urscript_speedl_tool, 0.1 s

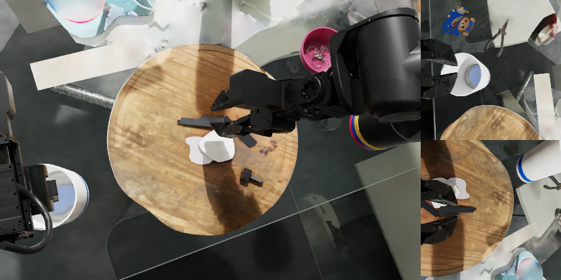R 128 783 144, -51 86 3, 5 0 100, 21. L -160 670 -3, -10 100 -2, 97 10 21, 14. Camera 867, 15 98 12, 99 -15 0

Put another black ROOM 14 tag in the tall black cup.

speedl(in_tool([-0.001, 0.003, 0.052, 0.00, 0.00, 0.00]), a=5) # right
rq_move(200) # right
speedl(in_tool([0.000, 0.000, 0.000, 0.00, 0.00, 0.00]), a=5) # left
rq_move(218) # left
